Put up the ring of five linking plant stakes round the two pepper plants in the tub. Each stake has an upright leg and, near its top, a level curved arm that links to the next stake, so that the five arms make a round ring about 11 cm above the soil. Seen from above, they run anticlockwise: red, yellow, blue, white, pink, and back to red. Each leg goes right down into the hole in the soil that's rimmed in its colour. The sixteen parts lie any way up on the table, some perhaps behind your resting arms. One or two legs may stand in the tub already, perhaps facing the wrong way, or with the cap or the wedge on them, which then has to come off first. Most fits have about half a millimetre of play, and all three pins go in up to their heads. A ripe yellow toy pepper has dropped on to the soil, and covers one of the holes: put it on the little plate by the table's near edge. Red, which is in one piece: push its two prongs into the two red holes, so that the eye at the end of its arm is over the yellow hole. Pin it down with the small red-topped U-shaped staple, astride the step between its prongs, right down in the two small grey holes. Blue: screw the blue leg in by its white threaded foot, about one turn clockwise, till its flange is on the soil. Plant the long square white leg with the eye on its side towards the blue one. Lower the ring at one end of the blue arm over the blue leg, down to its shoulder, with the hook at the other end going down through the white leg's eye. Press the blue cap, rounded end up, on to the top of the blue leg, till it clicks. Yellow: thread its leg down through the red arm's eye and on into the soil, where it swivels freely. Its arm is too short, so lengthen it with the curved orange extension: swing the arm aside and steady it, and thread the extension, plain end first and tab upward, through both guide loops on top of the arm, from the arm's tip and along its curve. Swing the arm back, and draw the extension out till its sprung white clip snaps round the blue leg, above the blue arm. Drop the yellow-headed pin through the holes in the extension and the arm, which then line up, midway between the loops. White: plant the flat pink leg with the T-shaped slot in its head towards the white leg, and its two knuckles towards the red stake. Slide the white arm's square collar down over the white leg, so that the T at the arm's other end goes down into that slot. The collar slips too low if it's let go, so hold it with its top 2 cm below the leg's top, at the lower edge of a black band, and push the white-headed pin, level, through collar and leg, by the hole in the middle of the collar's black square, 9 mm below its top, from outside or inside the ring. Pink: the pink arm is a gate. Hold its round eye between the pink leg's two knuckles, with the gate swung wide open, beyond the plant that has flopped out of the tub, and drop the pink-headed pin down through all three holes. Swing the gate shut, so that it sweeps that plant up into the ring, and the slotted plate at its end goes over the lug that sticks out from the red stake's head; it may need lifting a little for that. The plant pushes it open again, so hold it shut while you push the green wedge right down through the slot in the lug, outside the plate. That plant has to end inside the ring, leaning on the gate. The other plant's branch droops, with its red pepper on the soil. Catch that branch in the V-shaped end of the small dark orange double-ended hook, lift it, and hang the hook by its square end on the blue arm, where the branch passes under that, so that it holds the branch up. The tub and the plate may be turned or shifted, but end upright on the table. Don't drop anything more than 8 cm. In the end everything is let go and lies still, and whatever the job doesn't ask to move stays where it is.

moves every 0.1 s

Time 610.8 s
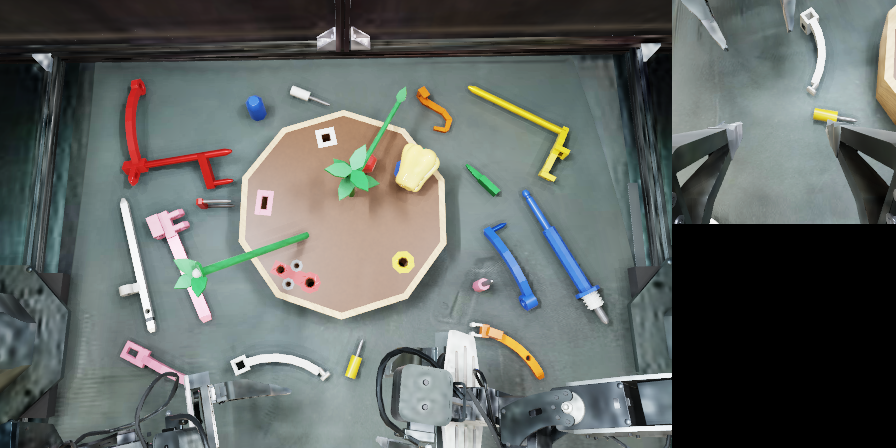C578 R507655224429570494489481402063 L484656221594529517479511597064

R500486503499501503500
R501473507499502507500
R502462517498508508500
R503461527498515507500
R505468535496520504500
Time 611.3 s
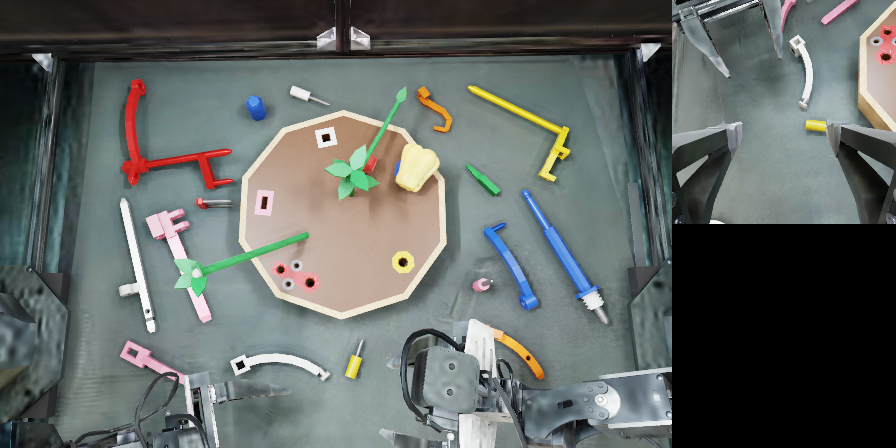C578 R509645229424565500480477405063 L484656221594529517479511597064

R506475537496522502500
R506480537496522499500
R505481537495522499500
R502481536494522499500
R501481536494522499500
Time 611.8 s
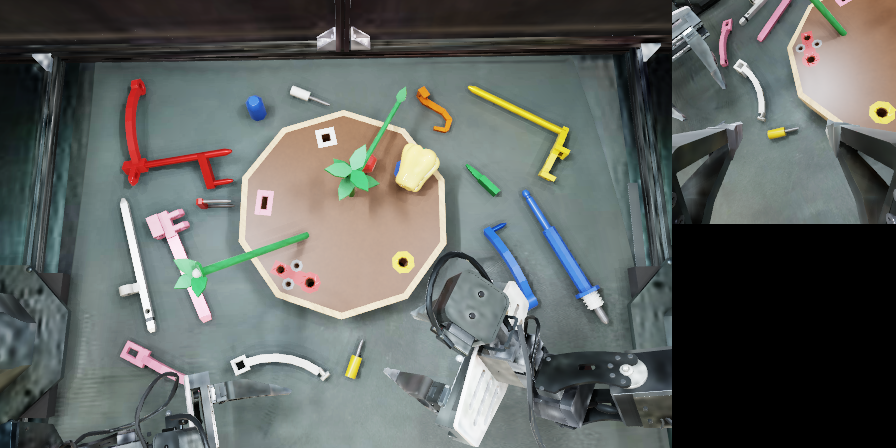C578 R512640244431570519449472419063 L484656221594529517479511597064

R501482534494521498500
R501482533493521497500
R501484532492520497500
R501486532492520497500
R500489531491520496500
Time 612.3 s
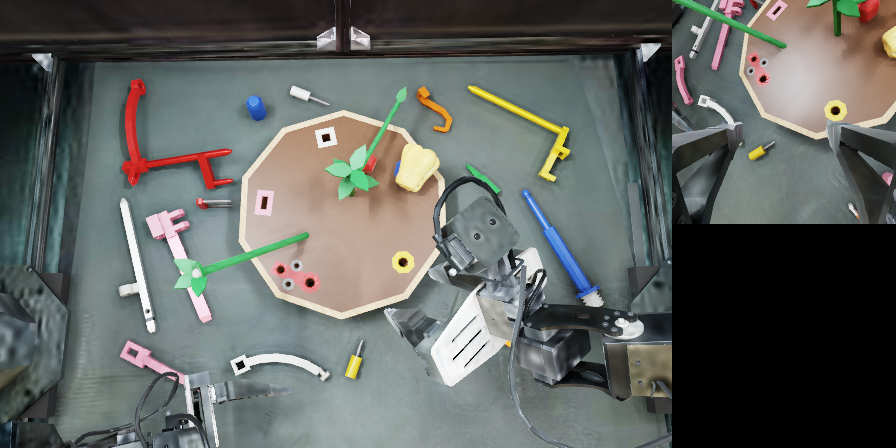C578 R515637257444578529425468442063 L484656221594529517479511597064

R500490530491519495500
R501492530490519495500
R501493530490518495500
R501494530489518495500
R501493529489518496500
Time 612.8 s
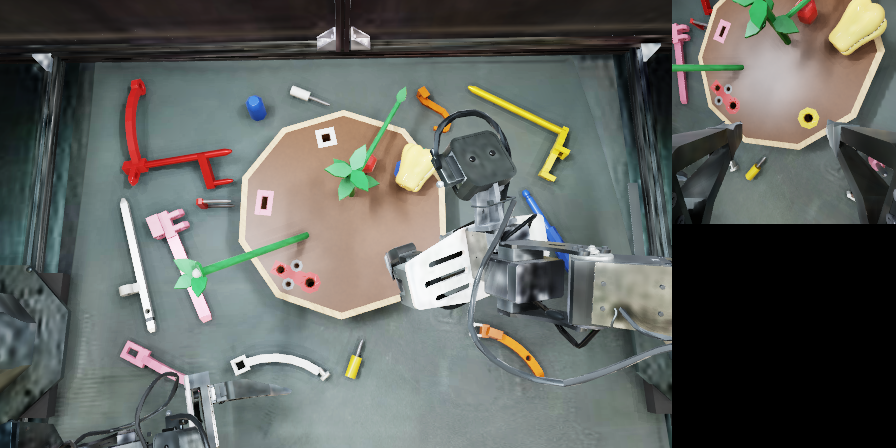C578 R517637269461588529409470471063 L484656221594530517479511597064

R501494530488518496500
R501495530488517496500
R502495530487516496500
R502496530487516497500
R502497530487516497500
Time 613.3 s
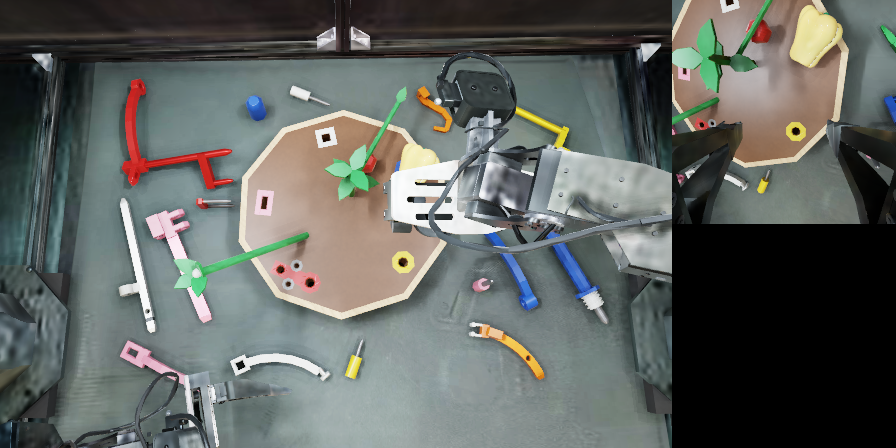C578 R519639280476595518403475501063 L484656221594530517479511597064

R502497530486515497500
R501498531485515498500
R502499530485514498500
R501500529484513499500
R501501528484513499500
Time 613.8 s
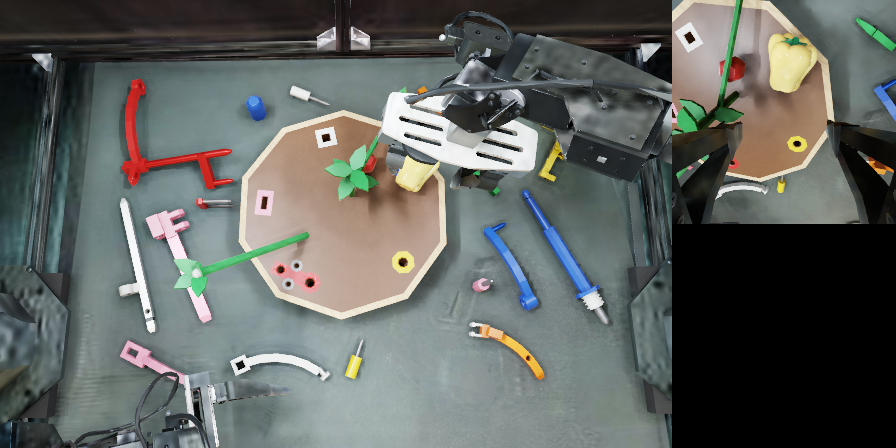C578 R521642291484599497405486527063 L484656221594530517479511597064

R501503526483512500500
R500504524484510500500
R500502518489507500500
R499502513494504500500
R497503508497501500500
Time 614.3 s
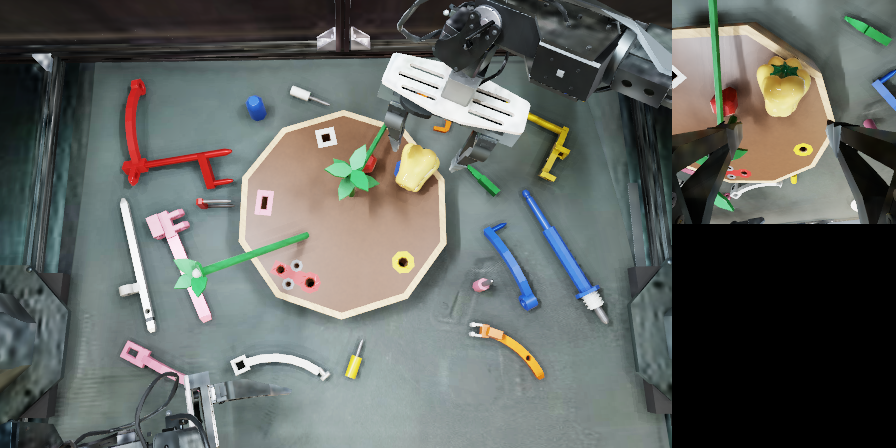C578 R522647297487597480408496539063 L484656221594530517479511597064

R496502507
R498501508499501501500
R498500509
R498500510500501501500
R498500510500501500500
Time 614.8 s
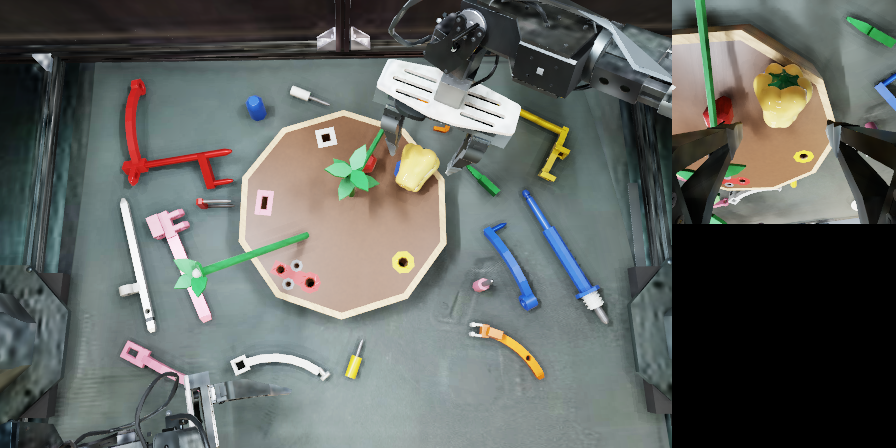C578 R522651298489597477408499540063 L484656221594530517479511597064

R497499509
R498496508
R498493507
R498491507
R498491507
R498491508
R498491507
R498491508
R498491507
R498491507
R498491507
R498491507
R498491507
R498491508
R498491507
R498492507
R498491507
R498492507
R499492507
R498492507
R498491507
R498492507
R499492507
R499491507
R498492507
R498491507
R498494507
R499498505
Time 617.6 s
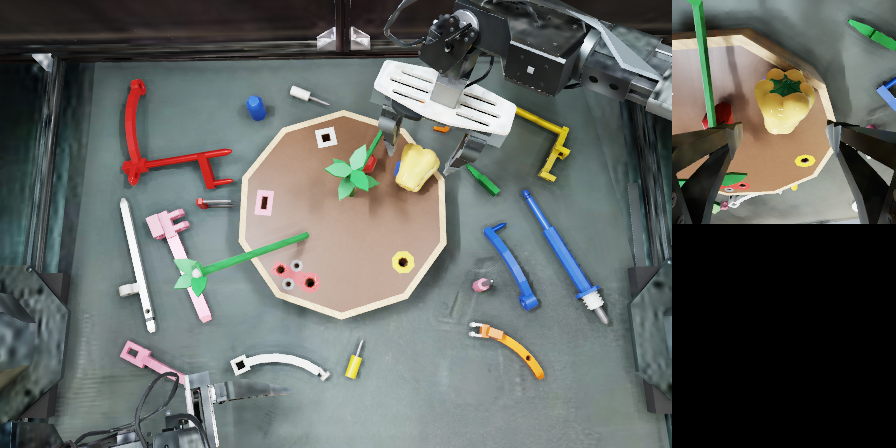C578 R522653298490597476408500540063 L484656221594530517479511597064

R498497505
R500500503
R501503502
R501502502
R501503501
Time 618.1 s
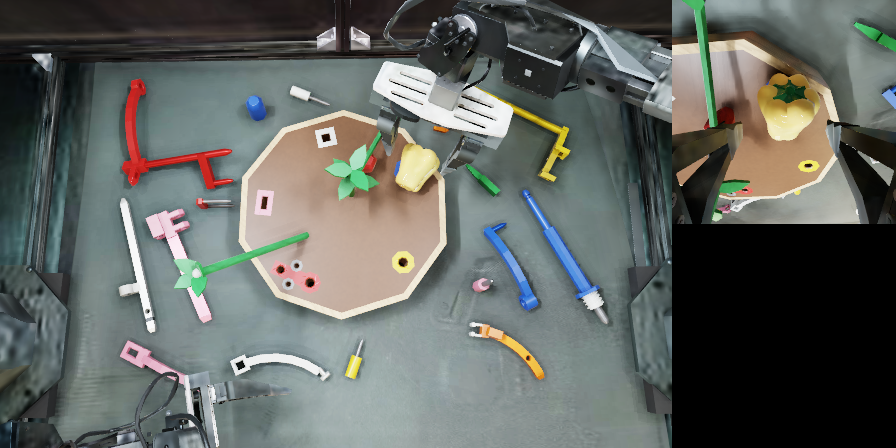C578 R521655299489597477409499541063 L484656221594530517479511597064

R501503500
R501502501
R500502501
R501504500
R500502500
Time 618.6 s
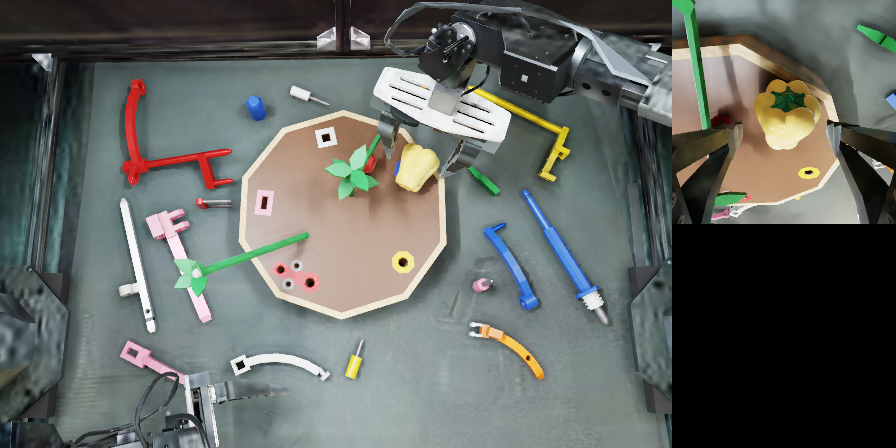C578 R522658299489597477409499541063 L484656221594530517479511597064

R500502500
R501503499
R500503499
R500503499
R500503499500500501500
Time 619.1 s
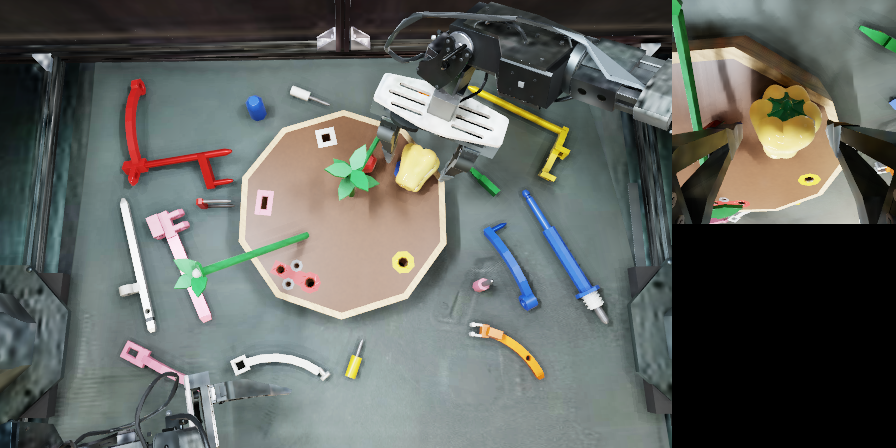C578 R522660298489597477409499542063 L484656221594530517479511597064

R500502499
hold
R500498501
R500497501
R500497500
R500497501
R500496501
R499496501
R500496501
R500496501
R499496501
R500496501
R500496501
R500496501
R500496501
R499495502
R499496501
R500496501
R500496501
R499495501
R499495502
R500496501
R500496501
R499496501
R500496501
R500496501
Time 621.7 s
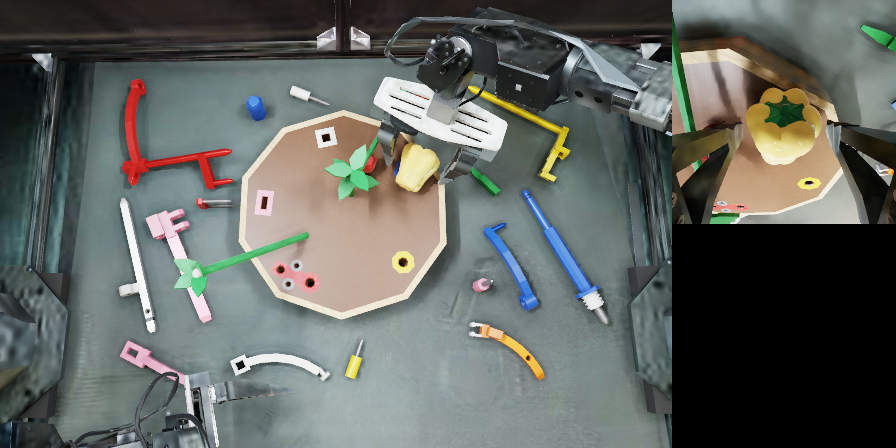C578 R522662298489597476409499542063 L484657221594530517479511597064

R499496501501500501460
R500495501501500501460
R500495501501500501460
R500495501501500501460
R500496501501500501460
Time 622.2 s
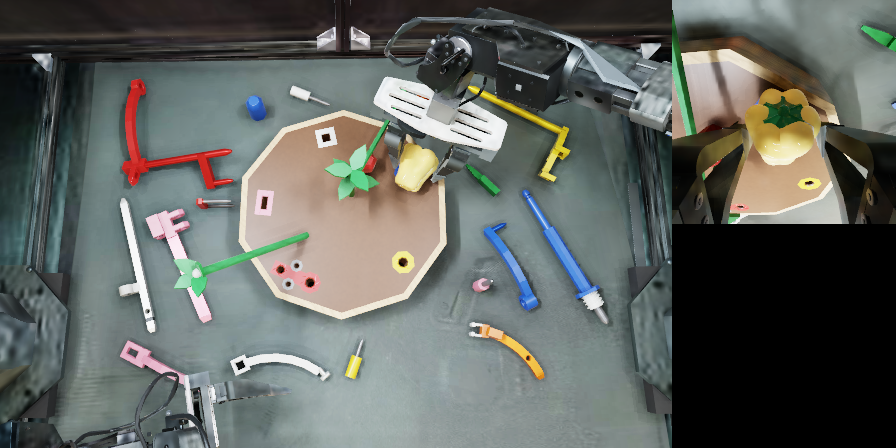C578 R522662298488597477409499542044 L484657221594530517479511597064

R499495500501500501460
R500496501
R500495501
R500496501
R500496501
R500496501
R500495501
R500495501
R499496500
R500495501
R500495501
R500495501
R500495501
R500495501
R500495501
R500495501
R500496501
R499496501
R499496501
R499496501
R499496501
R499496501
R499496501
R500496501
R500496501
R499497501
R499498500
R500498501
R500485495502499502490
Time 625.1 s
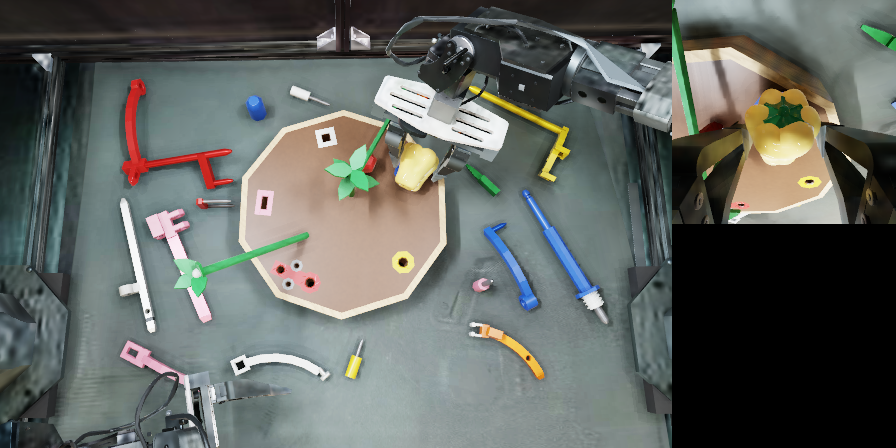C578 R522661298488597477409498542044 L484657221594530517479511597064

R501472491503498504490
R502470478504494505490
R503476467503490504490
R504482463502488502490
R504488462502486501490
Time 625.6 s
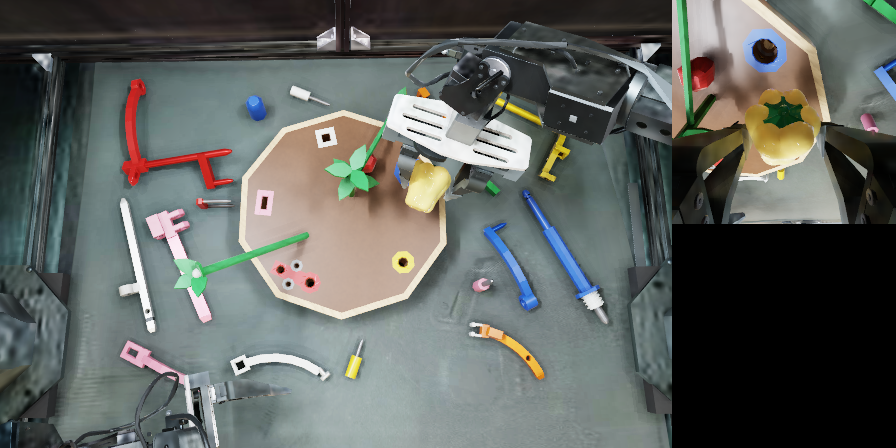C578 R523650287484597480405491531044 L484657221594530517479511597064

R505493461502485501490
R505496461501485500490
R505499461501484500490
R506501460501484500490
R506502463501485500490
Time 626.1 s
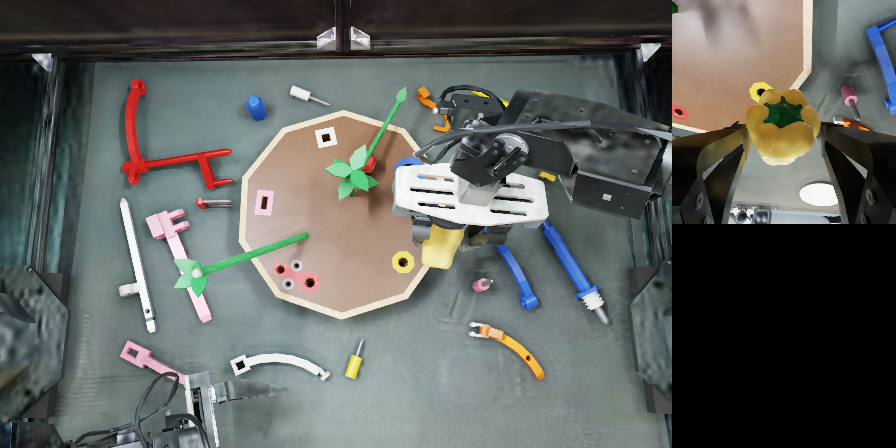C578 R526648269488597479401490508044 L484657221594530517479511597064

R505503463500485499490
R505505462500484499490
R505505466500485499490
R506506464500484498490
R506507463500483498490
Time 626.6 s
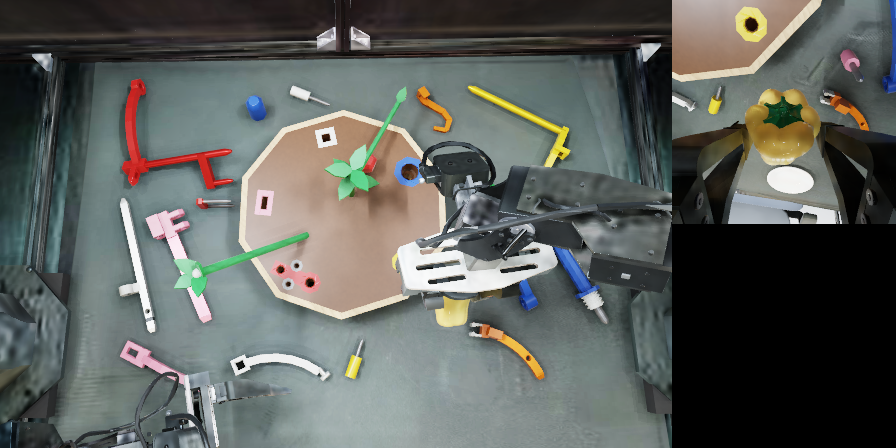C578 R528648253494597477402490485044 L484657221594530517479511597064

R505507467500485498490
R506508464500484498490
R506508463501483498490
R505507469500486499490
R505508466500485499490
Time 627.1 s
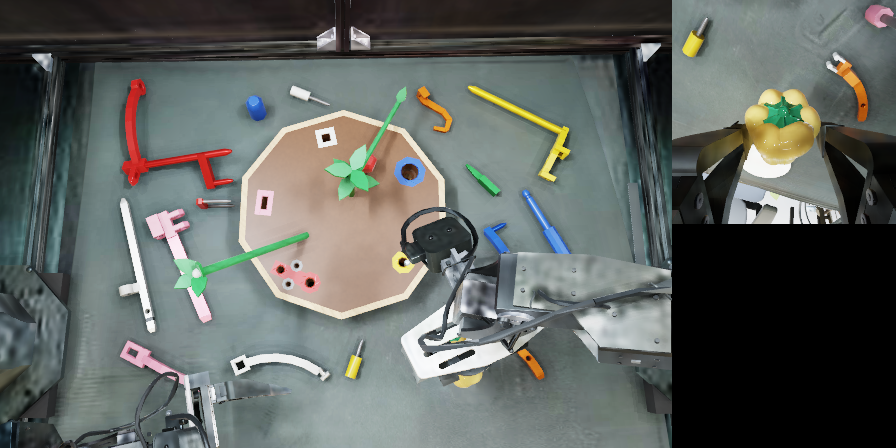C578 R531650237501597477408492462044 L484657221594530517479511597064

R505509465500483499490
R505508470500486498490
R506510468501484498490
R506512466501483498490
R505512472501485497490
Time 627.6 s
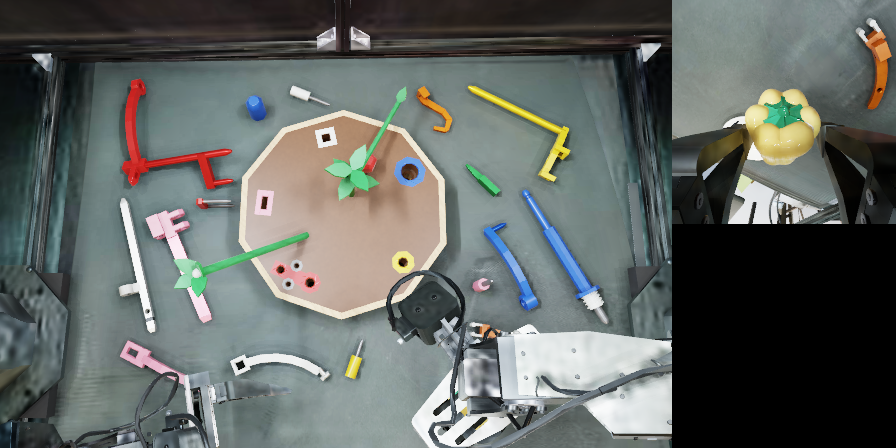C578 R533652223505597478419492442044 L484657221594530517479511597064

R505513469500484497490
R504514467500483497490
R501511472501486498490
R500511468501485499490
R500512466501483500490
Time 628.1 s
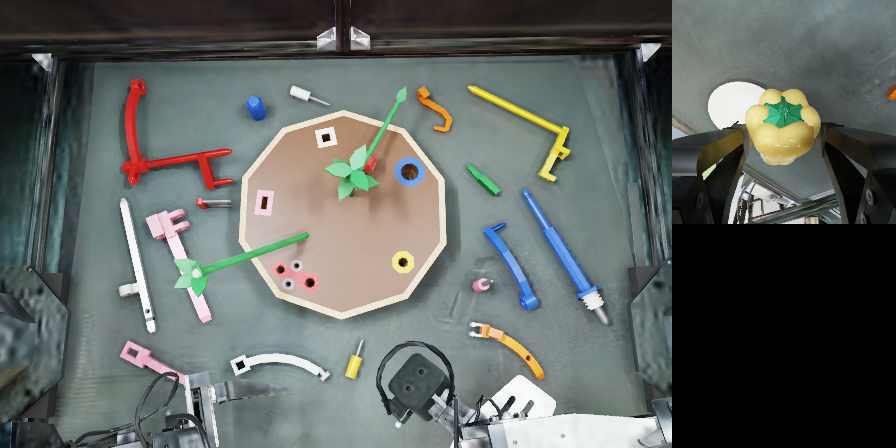C578 R537656210512597481434494425044 L484657221594530517479511597064

R499511471500486500490
R499513469500486499490
R498514472500487499490
R498514473501487499490
R498511478500490499490
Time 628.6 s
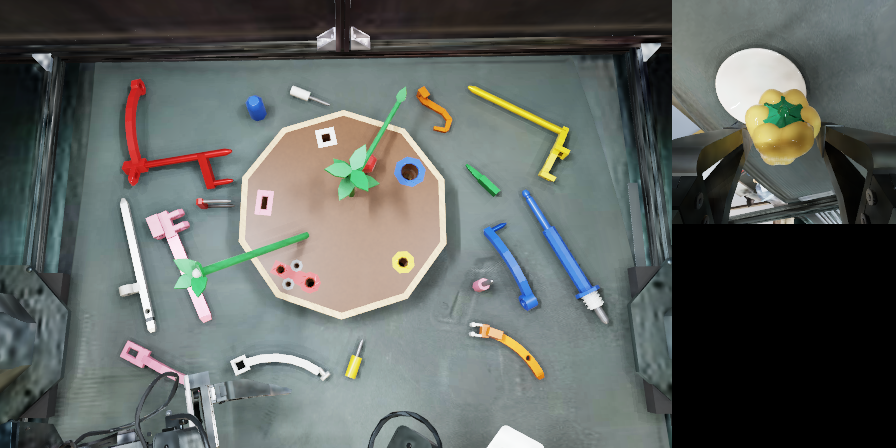C578 R539660198517597485451495413044 L484657221594530517479511597064

R497513484501493499490
R497513488501496498490
R497514490501497498490
R497512490501497498490
R496511490501497498490
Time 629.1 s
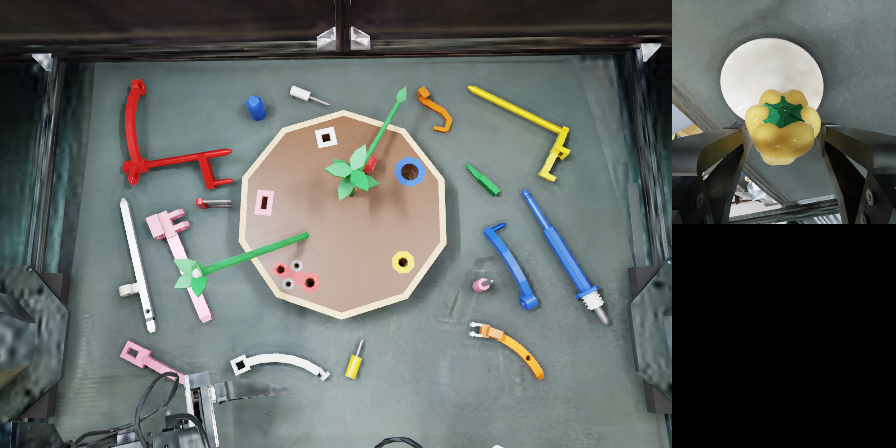C578 R539664193520597487456497410044 L484657221594530517479511597064

R497510491501497498490
R498510492501497498490
R498510492
R497508494
R497506495
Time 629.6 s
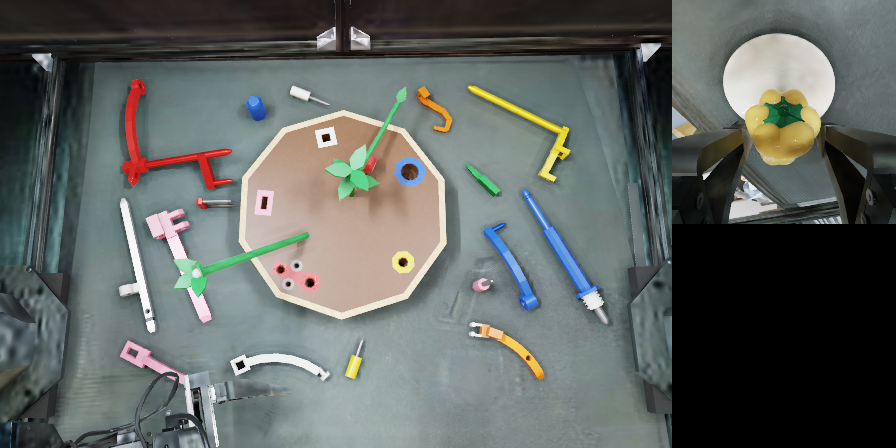C578 R540666191522597488458498409044 L484657221594530517479511597064

R496504496
R496504497
R496504497
R496504497
R496504497
R496505498
R496504497
R497504497
R496503497
R497502497
R498502498
R498503499
R499503498
R499503498
R499503498
R499502499
R499502499
R499502499
R499503499
R499503498
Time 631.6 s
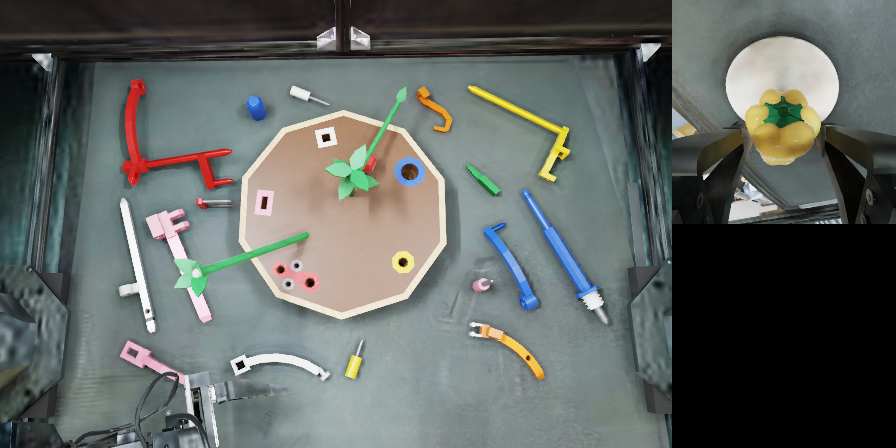C578 R539667191522597488458499409044 L484657221594530517479511597064

R499502499
R498501498
R498501498
R498501498
R499502499
R499504499
R499506499
R500507499
R500508500
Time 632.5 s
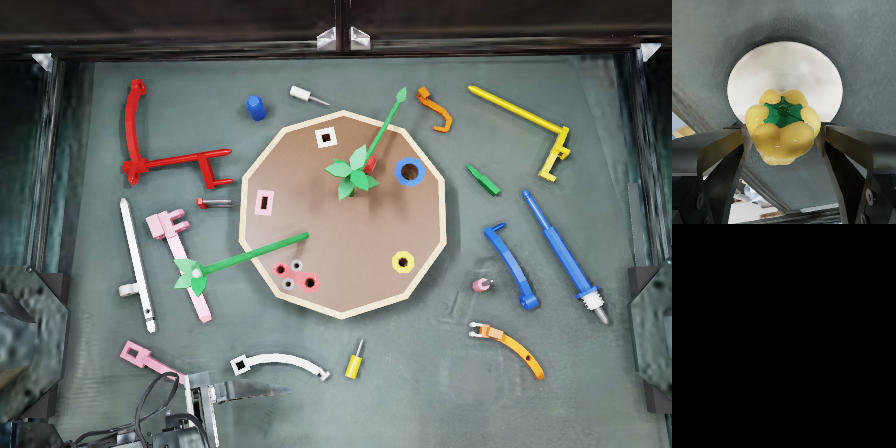C578 R538668190522597488458498409044 L484657221594530517479511597064

R501509499
R502510500
R503510501
R504510501
R504511501
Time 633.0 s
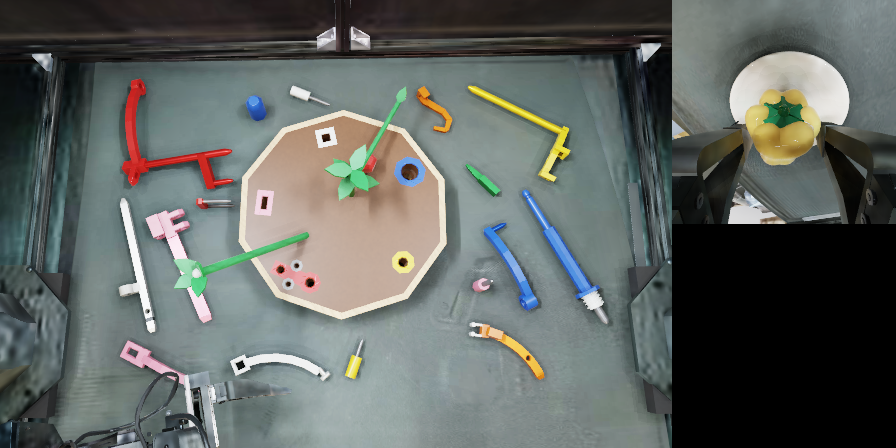C578 R537671190520597488459497409044 L484657221594530517479511597064

R505511502
R505511502
R506511502
R505511502
R506512502
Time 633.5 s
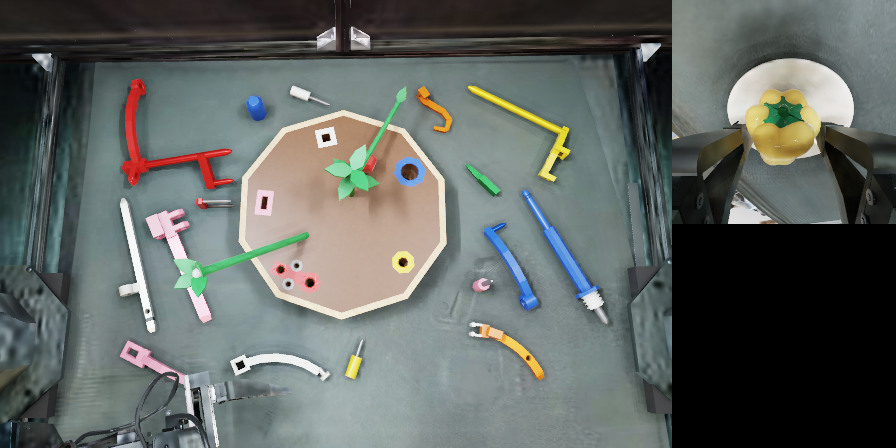C578 R537673190520597488459497409044 L484657221594530517479511597064

R500500500500500500490
hold
hold
hold
R500500500500500500520
R500500500500500500520
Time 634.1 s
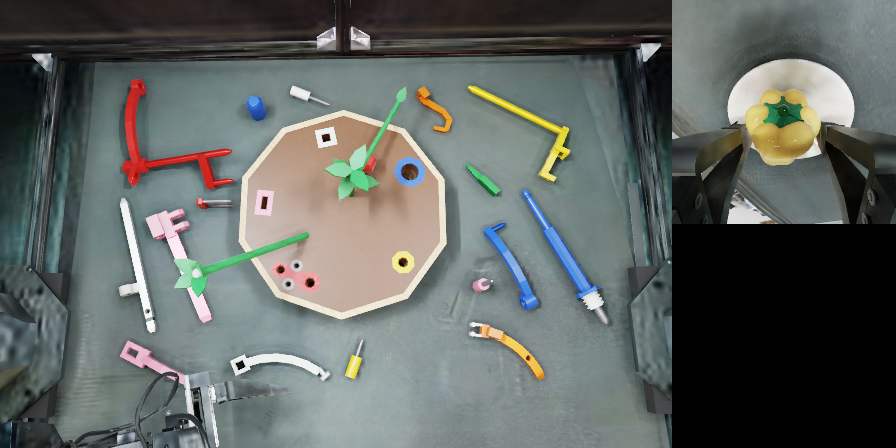C578 R537673190520597488459497409053 L484657221594530517479511597064

R500500500500500500517
hold
hold
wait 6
R498491501 L496489506499499498500
R496483502 L491478513497498496500
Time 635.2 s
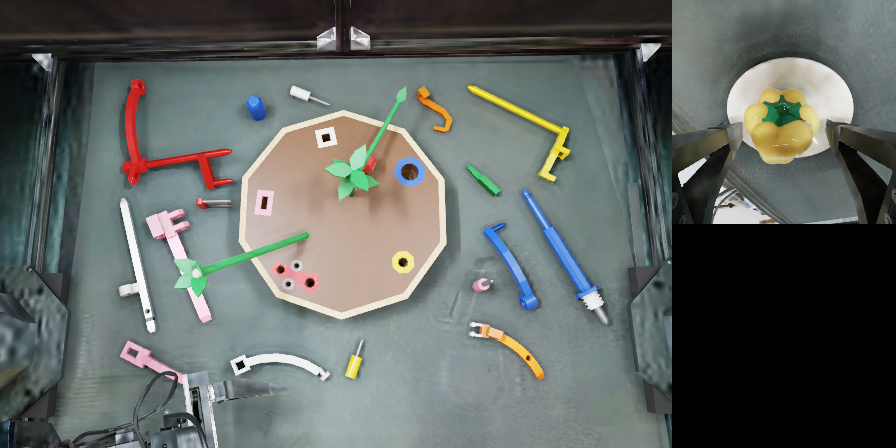C578 R537673190521597488459498409062 L484655222594529517479512597064

R494477502 L484476523492498499500
R492474503 L480481530488498502500
R492478504 L482489527489499504500
R495474506 L480494527489498505500
R499471507499500503500 L478497528488498507500
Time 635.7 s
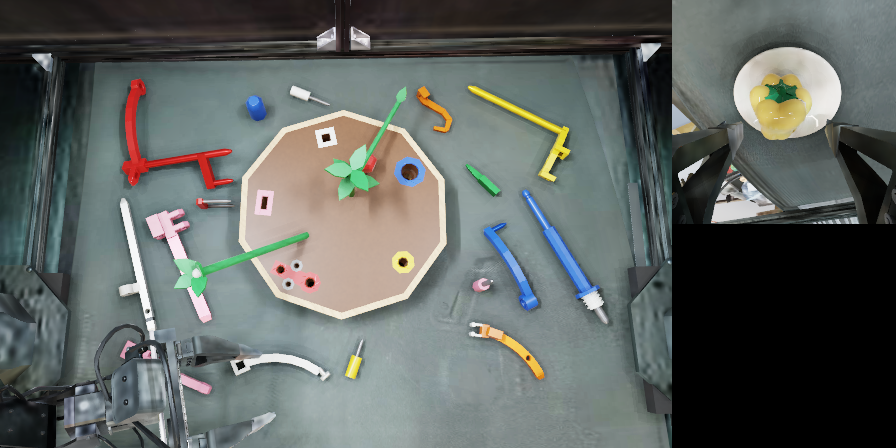C578 R537665191522597489460498408062 L476648234593534516474527593064

R500470507499500504500 L479498528488497506500
R500474509500497507500 L478501530489496506500
R503478511500493510500 L476503530489495506500
R506481512500491511500 L475503532490494507500
R508483512501490511500 L475504533491492506467
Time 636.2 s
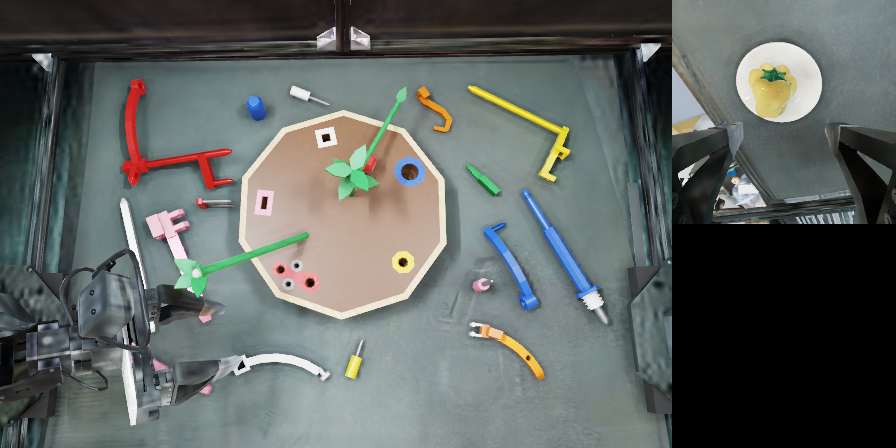C578 R537655194511599489468494405062 L466647248589543517464542583058

R509485511501489511500 L476505533491491506467
R509487511501489511500 L476506532492490506479
R509487512501489512500 L476507533492489506495
R510487513501489512500 L476508533493488506500
R510488512500490511500 L478507530494489506500
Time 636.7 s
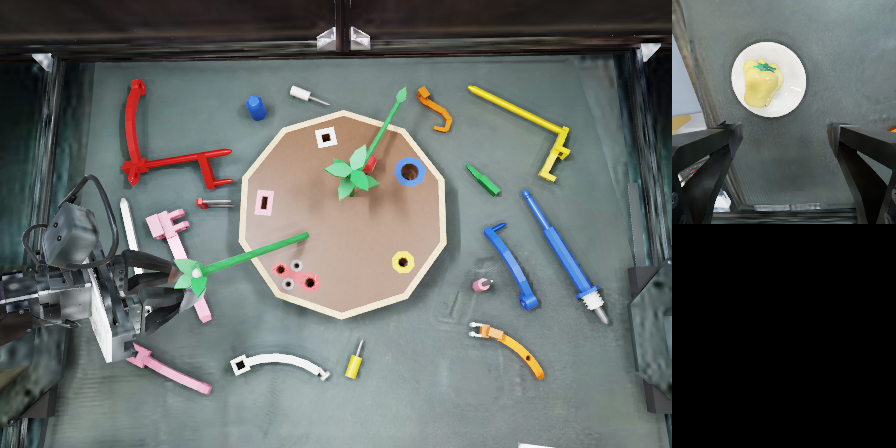C578 R540648199495599491486490401062 L455648263582551526447550569031

R510488513501489511500 L478508529494488507500
R511487515501488513500 L477508531493487508500
R510490512501490511500 L481508526493489507500
R511488514501489512500 L481507527492487508500
R513487517501487513500 L482504529492487508500
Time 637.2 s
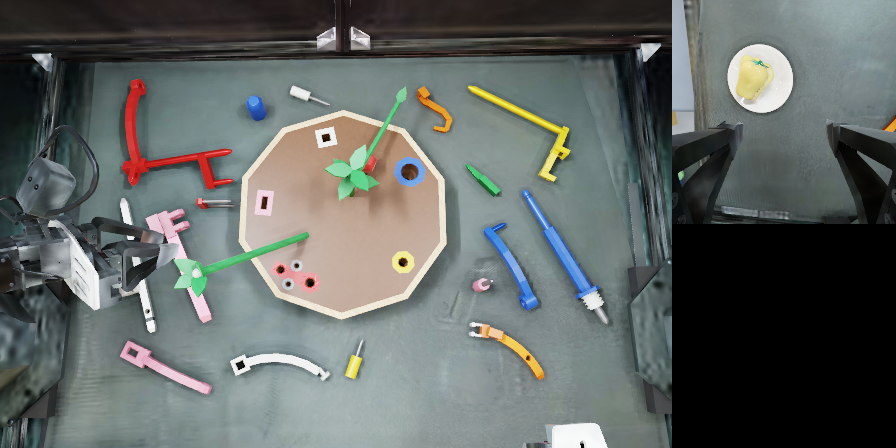C578 R544641204479597489505490401062 L445651275571561534431551551031

R511490514501490510500 L487502523495490507500
R513489517501490510500 L486503525495490510500
R516487522502488512500 L485503526494490512500
R518482527501487514500 L482505532492489513500
R520481529501488514500 L483506530491489512500
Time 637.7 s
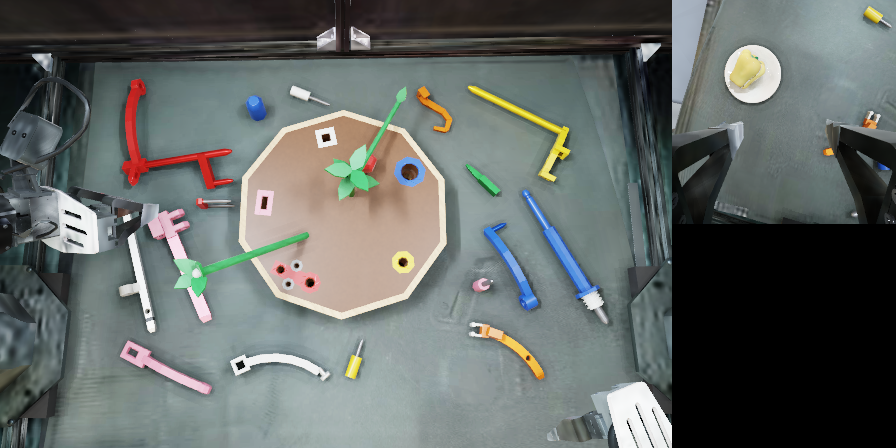C578 R551632213461591484527495404062 L437652286555574538417546531031

R517487525501492509500 L488504522492492509500
R517488524500494507500 L489504521491492509500
R519488526501494505500 L488505523489492510500
R515491521500496504500 L491504520491493508500
R509499512 L489504521490493509500
